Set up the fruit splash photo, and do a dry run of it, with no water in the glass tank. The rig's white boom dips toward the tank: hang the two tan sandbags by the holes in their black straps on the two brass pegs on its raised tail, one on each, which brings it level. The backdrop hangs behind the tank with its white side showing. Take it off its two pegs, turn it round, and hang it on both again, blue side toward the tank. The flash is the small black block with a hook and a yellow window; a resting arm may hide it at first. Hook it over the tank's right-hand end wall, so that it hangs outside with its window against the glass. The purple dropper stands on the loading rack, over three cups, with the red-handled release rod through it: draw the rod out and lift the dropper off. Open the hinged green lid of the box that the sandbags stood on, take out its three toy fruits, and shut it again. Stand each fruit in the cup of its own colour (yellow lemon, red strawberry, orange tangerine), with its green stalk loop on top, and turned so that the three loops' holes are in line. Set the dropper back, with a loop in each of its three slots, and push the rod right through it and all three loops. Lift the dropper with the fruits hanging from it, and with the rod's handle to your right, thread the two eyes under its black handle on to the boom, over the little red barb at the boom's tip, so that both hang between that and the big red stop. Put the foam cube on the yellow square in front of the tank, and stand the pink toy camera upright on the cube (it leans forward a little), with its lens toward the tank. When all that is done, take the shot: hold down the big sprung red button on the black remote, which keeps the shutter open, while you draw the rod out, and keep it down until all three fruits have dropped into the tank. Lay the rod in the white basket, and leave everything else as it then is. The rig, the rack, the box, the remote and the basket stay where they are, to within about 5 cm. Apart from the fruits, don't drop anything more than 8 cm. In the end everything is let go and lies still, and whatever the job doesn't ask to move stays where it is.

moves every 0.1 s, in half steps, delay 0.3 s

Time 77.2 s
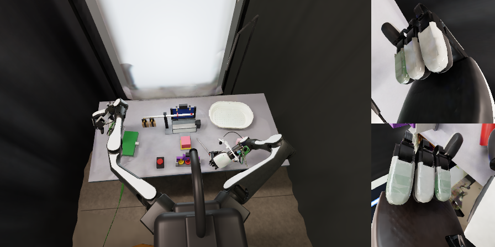C560 R546794357482595524579500561032 L376764382510590457410527534036

R496500498
R498500497
R498500497
R498500497
R498500497
R496498498
R496498498
R498500497
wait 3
R509496503503502501500 L508498497502502499500
R521492510507504500500 L517498496503502498500
R550484524515508494500 L538496491507506493500
R574478534522510490500 L553494486510508490500
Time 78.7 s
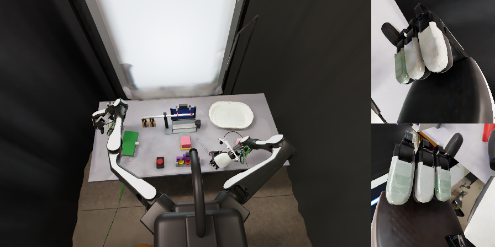C560 R546793357481595525579500561032 L376764382510590457410527534036

R601470550530516484500 L575490478515512487500
R617464558535518481500 L589488471521516485500
R625462560536520478500 L606484464525520483500
R625462560535520476500 L614484458528522481500
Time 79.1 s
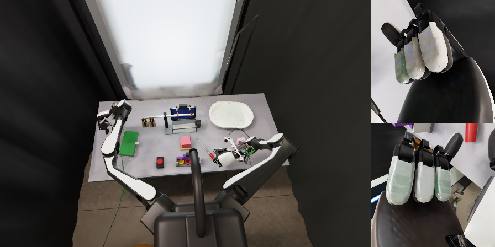C560 R555789363484591538582491557032 L386764381513592462413529540036

R625464560534520475500 L622484456531524481505
R625462560532520473500 L628484454534526482505
R621464558532518473500 L633482453534528482506
R620462559534518475500 L633482453534528482506
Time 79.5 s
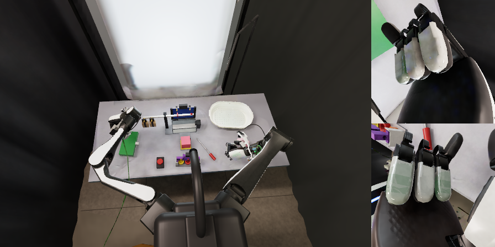C560 R576781375500578562586468540032 L408762376521595478422529555036

R618464555535518476500 L634482455534528479507
R616466554536518475500 L635484454534528479507
R604472543531516479500 L635484454533532478507
R590476536528512484500 L637486455532536476506
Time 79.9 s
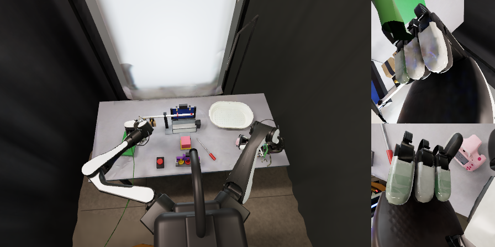C560 R599773388521558579582446518032 L434759369532595498436523573037

R562486523519508489500 L638488457531538474506
R542494515512506492500 L638490457530542473505
R519498506 L639496456525544473505
R508498504 L641502455521546474505
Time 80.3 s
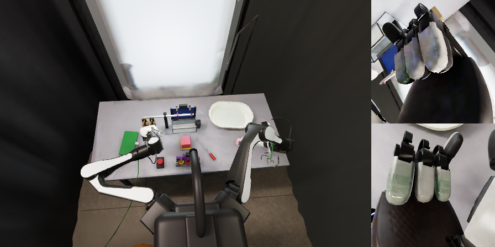C560 R618766397535535587575433497032 L461756362549586513454513588040

L627518459514544478500
L613532464509540482500
L576534473505528489500
L549532479501522494500
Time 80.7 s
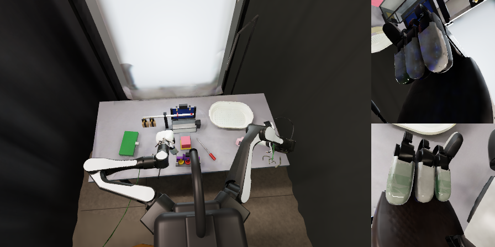C560 R621766398538531587573432493032 L487755356569571512480503598041

L522520490501512497500
L506510498
hold
hold
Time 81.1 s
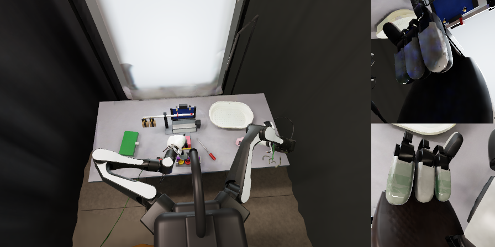C560 R621766398538531587573432493032 L501760351576565502498500600041

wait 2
L502506499
L503510498
L507524496
L509534496
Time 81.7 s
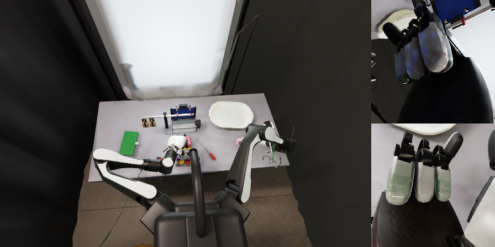C560 R621766398538531587573432493032 L501761351576565501499499600041

L510542493
L512542492
L510532493
L508522494
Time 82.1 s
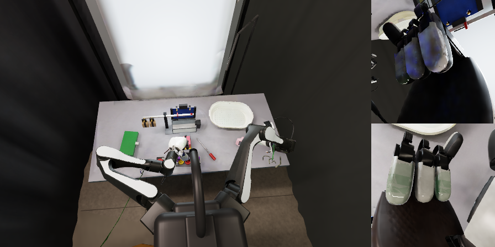C560 R621766398538531587573432493032 L503765351577564502498499600041

L503512498498500501460
L502504499500500500460
L500500500500500500472
L500500500500500500485
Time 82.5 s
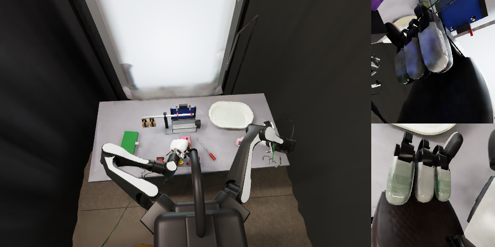C560 R621766398538531587573432493032 L504770350576565501499500600036

L500500500500500500485
L498500501500500500485
L498494501
L500486500
L502468499
L502452499
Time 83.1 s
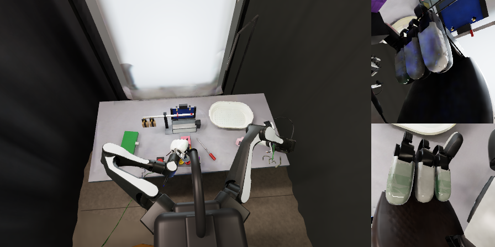C560 R621766398538531587573432493032 L504770350576565501499500600019

L484436508502494496490
L466428518504488495490
L425466539503480498490
L396508554501472502490
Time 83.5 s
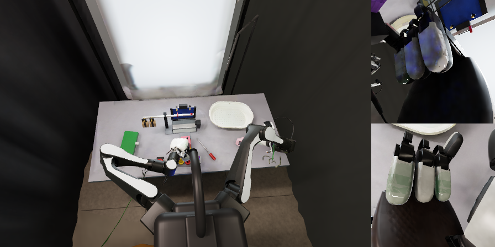C560 R621766398538531587573432493032 L504765350576565500499501600019

L371542559494466509490
L366550562489462512490
L382548575495454511490
L398544589502446506490
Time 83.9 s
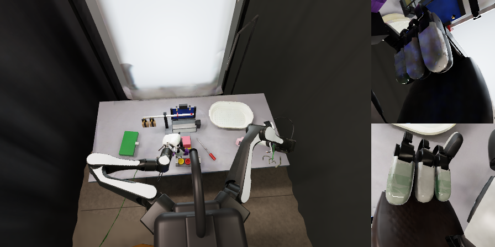C560 R621766398538531587573432493032 L492761356576565508488501599019

L428544586507452503490
L452544579509460496490
L476538550508474497490
L487534528504484499490
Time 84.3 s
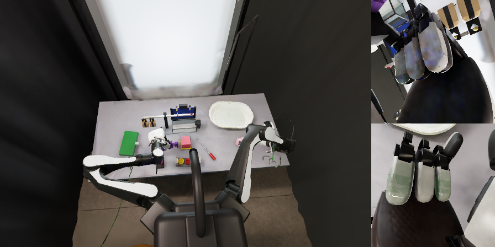C560 R621766398538531587573432493032 L470770371567568531456502590019

L498520511502494499490
L502508503
hold
hold
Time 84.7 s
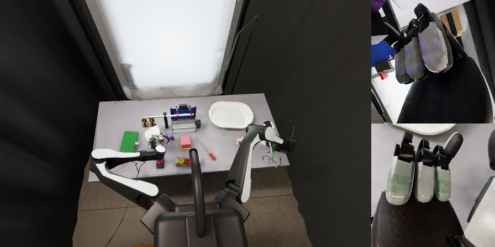C560 R621766398538531587573432493032 L465777380562564545441500581019

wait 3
L498510501501498502490
L500522500
L499528498
L502528496
L502516499500500500527
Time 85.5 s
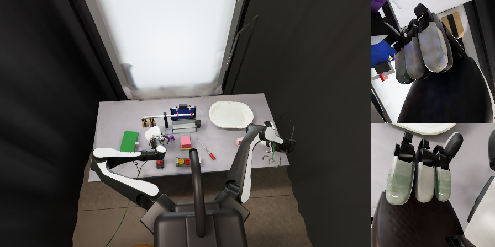C560 R621766398538531587573432493032 L465778381561564546440499580019

L502508499500500500527
L501504497498500501519
L501502497498500501513
L502502499500500500509
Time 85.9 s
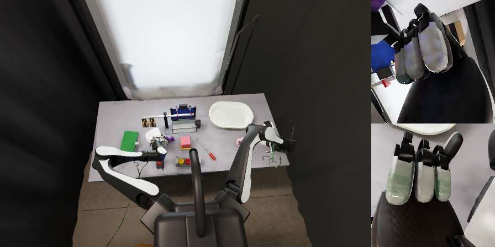C560 R621766398538531587573432493032 L465782381561564546440499580023

L502502499499500498507
L501504497497500499505
L501502497498500501505
L501502497500500500505
